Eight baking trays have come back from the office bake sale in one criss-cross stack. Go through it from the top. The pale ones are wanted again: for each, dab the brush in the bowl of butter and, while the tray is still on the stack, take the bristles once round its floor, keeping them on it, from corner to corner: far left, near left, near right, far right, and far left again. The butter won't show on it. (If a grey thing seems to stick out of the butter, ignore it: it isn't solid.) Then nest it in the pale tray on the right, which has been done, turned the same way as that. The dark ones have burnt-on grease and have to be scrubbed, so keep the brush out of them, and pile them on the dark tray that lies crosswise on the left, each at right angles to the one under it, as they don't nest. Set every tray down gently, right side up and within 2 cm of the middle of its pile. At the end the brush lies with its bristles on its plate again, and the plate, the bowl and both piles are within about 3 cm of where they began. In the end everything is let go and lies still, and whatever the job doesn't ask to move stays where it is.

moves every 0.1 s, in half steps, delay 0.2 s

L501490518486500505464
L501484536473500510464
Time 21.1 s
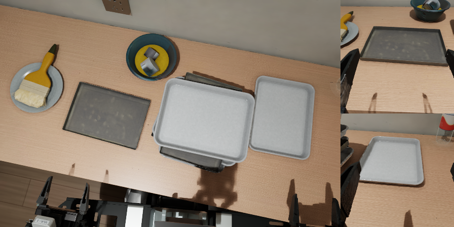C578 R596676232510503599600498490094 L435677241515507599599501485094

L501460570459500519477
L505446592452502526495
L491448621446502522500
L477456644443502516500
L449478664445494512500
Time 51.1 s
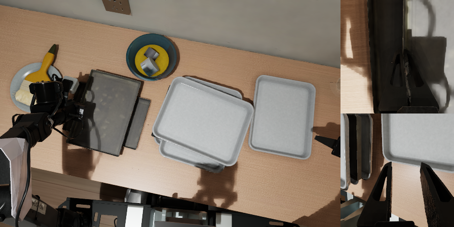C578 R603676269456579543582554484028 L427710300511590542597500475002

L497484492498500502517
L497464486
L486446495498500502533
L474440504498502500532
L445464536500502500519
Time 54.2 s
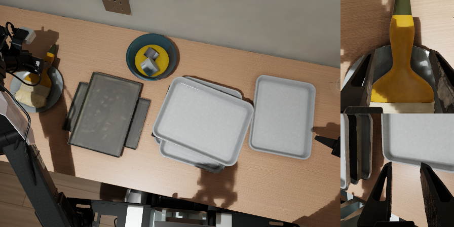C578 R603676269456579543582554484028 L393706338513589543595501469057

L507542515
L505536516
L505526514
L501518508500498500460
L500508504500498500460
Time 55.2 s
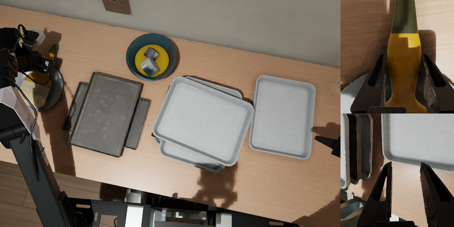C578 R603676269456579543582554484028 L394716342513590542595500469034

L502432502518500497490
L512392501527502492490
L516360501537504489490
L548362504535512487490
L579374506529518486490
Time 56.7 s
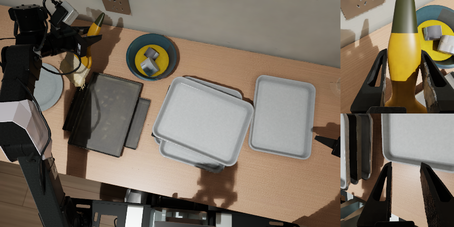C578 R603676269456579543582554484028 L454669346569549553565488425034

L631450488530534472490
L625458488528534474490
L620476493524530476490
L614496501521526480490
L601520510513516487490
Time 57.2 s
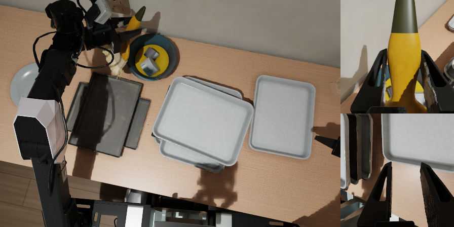C578 R603676269456579543582554484028 L485657344590519539541496409034

L592538519506510494490
L566528517504504498490
L545510511
L522498504
L508490501
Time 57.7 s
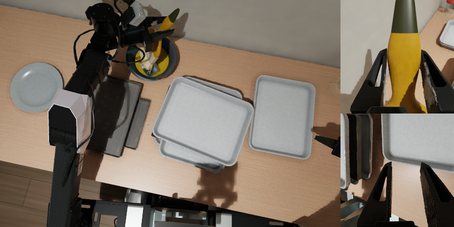C578 R603676269456579543582554484028 L504663347594512532533498406034

L502492500
L500490500
L500490500
L500490500
L500492500
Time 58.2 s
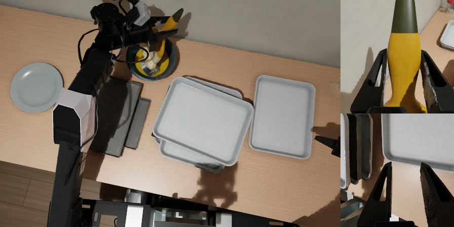C578 R603676269456579543582554484028 L504662347594512532533499406034

L500494500
L500496500
hold
hold
L500520500502500500490
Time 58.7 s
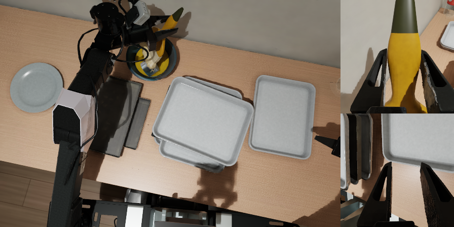C578 R603676269456579543582554484028 L504662347594511532533499406034

L500542500
L500564498
L498570498
L498554500
L498544500
L498524500
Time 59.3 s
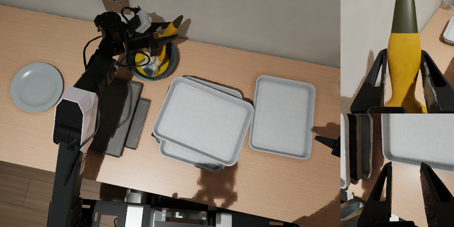C578 R603676269456579543582554484028 L505672347594510532533499405034

L498514500
L494490498500500498490
L492466499
L486422497504500494490
L482380495507500489490
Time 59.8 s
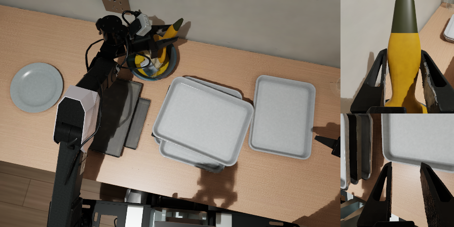C578 R603676269456579543582554484028 L505672347594510532533499405034

L485356489511494489490
L493356485509488489490
L524398476504472496490
L556436466500458502490
L582478450493454509490
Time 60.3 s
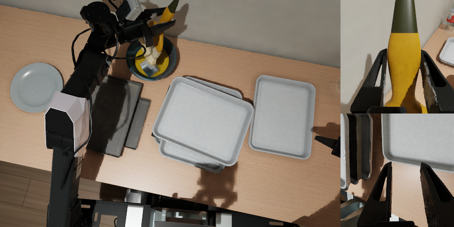C578 R603676269456579543582554484028 L503646347589502545545500411034

L592498445491450511490
L590508441489448511490
L589516437489450511490
L580528440493464509490
L572538444494478504490
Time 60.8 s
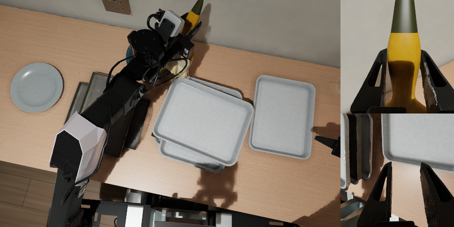C578 R603676269456579543582554484028 L519647339554515583584500445034

L549544462496488502490
L534542473
L515530489
L504514498
hold
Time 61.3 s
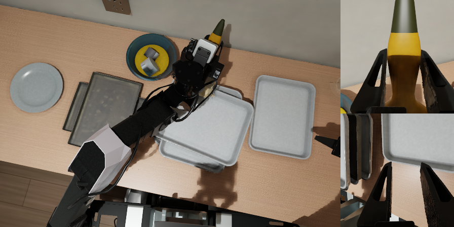C578 R603676269456579543582554484028 L530654330545517588589500454034

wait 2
L500516500
L500530500
L500540500
L500544500
L498532502
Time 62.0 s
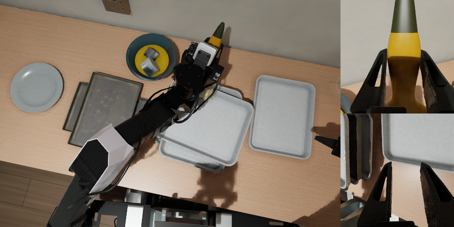C578 R603676269456579543582554484028 L530657330545516588589499454034

L496518502
L489506487500498502490
L482500471
L476498448502500500490
L473494430
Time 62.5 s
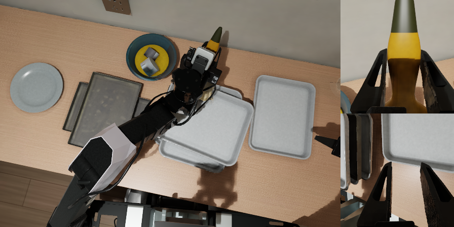C578 R603676269456579543582554484028 L528659328544515589590499456034

L467496414
L465496406502502500490
L467498410
L472500418
L479506437
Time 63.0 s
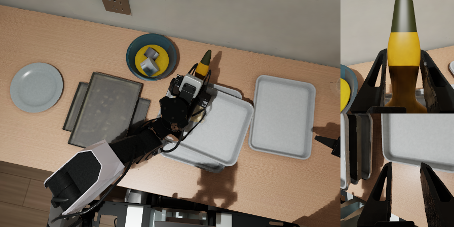C578 R603676269456579543582554484028 L521660310544513589590498456034

L486508451500502504490
L508512467
L528516478
L554518476
L570520473
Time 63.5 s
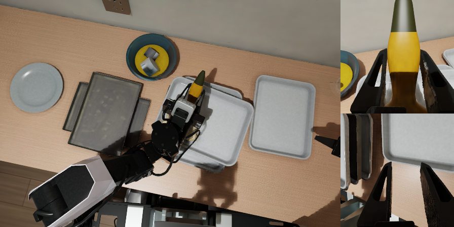C578 R603676269456579543582554484028 L520660300544512589590499456034

L586520465500506504490
L593520461500506504490
L587518463
L581514464500504504490
L564514473
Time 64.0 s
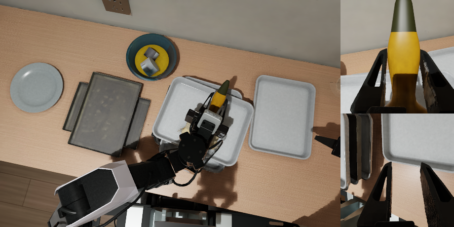C578 R603676269456579543582554484028 L537661293544511589590499455034

L552512478502502502490
L536516503
L528516524
L526520552
L527524570
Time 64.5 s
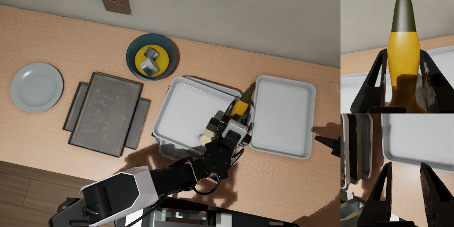C578 R603676269456579543582554484028 L548661291545510589589499455034

L531526586
L535528594500498504490
L533526590
L530526582500498504490
L523516564502500502490
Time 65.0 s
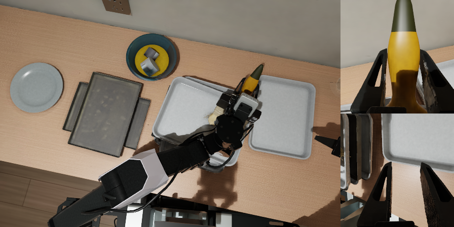C578 R603676269456579543582554484028 L555661309545508589589500455034

L514504551502500500490
L491496535502498498490
L470486524
L448486524502498498490
L430482529504500496490
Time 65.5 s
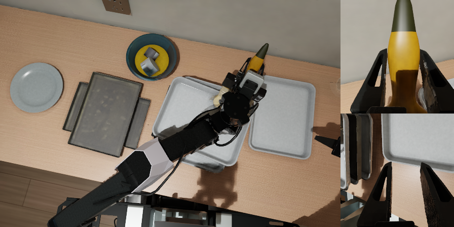C578 R603676269456579543582554484028 L557661320545506589589500455034

L415484537
L405486539
L411490537504496500490
L418492534
L438498527
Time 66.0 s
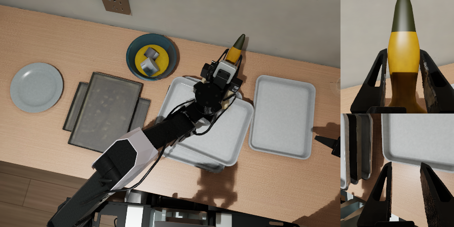C578 R603676269456579543582554484028 L540660327546504589589499454034

L452502524
L473502514
L488502507
hold
hold
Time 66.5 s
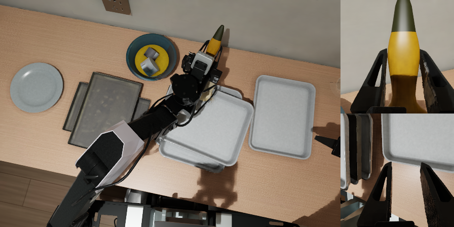C578 R603676269456579543582554484028 L531660331545503590590499455034

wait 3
R500498500 L498476498
R498494500 L496452498
R474494496502504498500 L488432507504512496490
R451492494504506498500 L481418515507522491490
R405496487506508500500 L456448533507534491490
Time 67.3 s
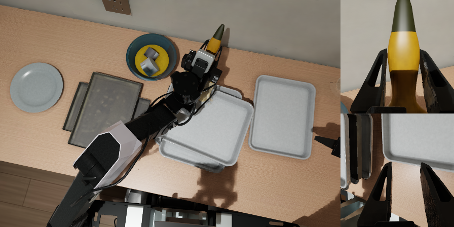C578 R602677270457579544582555482028 L532656331549505587587500450034

R377502487506514500500 L441480545507546491490
R355516487502510500500 L422506554506548494490
R351526489500506500500 L414522557504550494490
R363534497500500500500 L410530557504548494490
R380542501500496500500 L406534559504546494490
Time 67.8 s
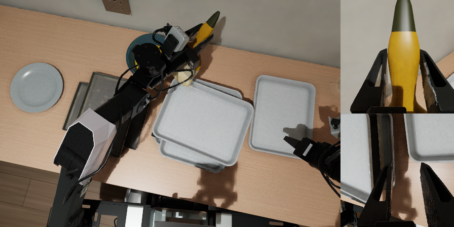C578 R576679269466579551578554468028 L521649336583495555555498417034

R416532504 L420550556504528496490
R442524502 L434566553504512498490
R472510502 L462560533
R488502501 L478542524
L489516511
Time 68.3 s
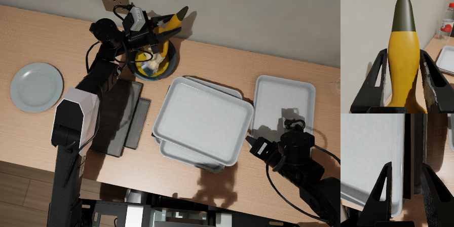C578 R557685270465579550578554469028 L505658346594491532533499405034

L496500504
hold
hold
hold
hold
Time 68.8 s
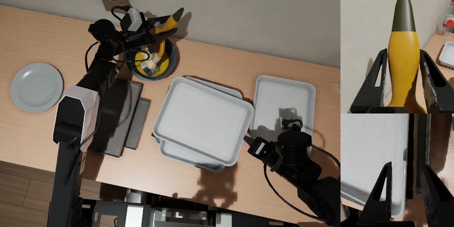C578 R557685270465579550578554469028 L504660347594491532533499405034

hold
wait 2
R494512504 L500526502
R491524513 L500550502
R489534513 L500570502
R489534515 L500578502
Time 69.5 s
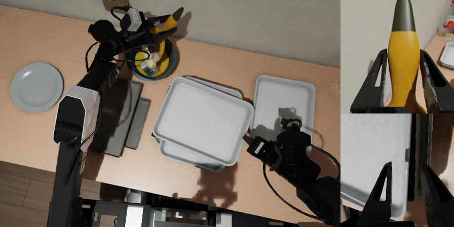C578 R556687271465578551578555470028 L504661347594488532533502406034

R489524513 L500560500
R491518511 L500542500500500500490
R494510506500500502472 L500518500
R498504502500500502472 L500512500
R502502500500502500486 L500500500
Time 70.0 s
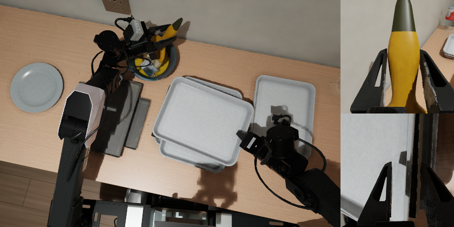C578 R554692274465579551578555469015 L504672347594488532533502406034

L500486498
R500498500 L500482498
L500474498
R502474498 L500464498
R504450498502502502496 L500460498
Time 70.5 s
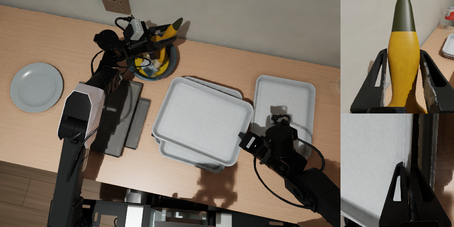C578 R554693274465579551578554469005 L504671347594490533533499405034

R517444489504514502496 L500462498
R529440482508528503496 L500464498
R540454473508544503496 L500466498
R548472466506552504496 L500464498
R547490462504556502496 L500462496
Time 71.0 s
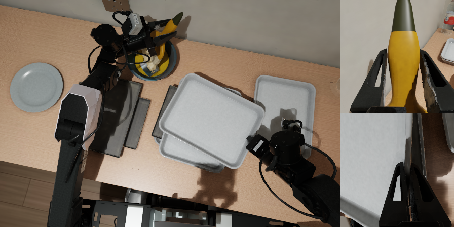C578 R561686270477580555570553452005 L504664347594490532533500405034

R543498463502558500496 L502460496
R536496471504558500496 L507450489502502500490
R530494478502558500496 L511442483502506500490
R527494488502558500496 L533442455502516502490
R524494498504558498496 L553444434502524502490
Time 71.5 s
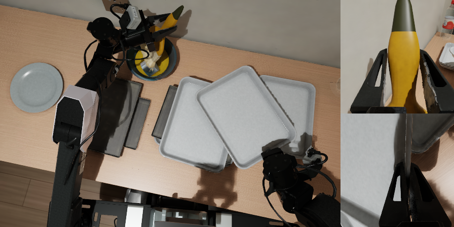C578 R573687260512581558534551421005 L504656347594490532532500405034

R527494508504558498496 L577464404502534502490
R531496514504558500496 L590480387504542504490
R550518518504546500496 L593494378500544504490
R568540521504534498496 L593500378498544504490
R561564513504520500496 L589504379498544506490
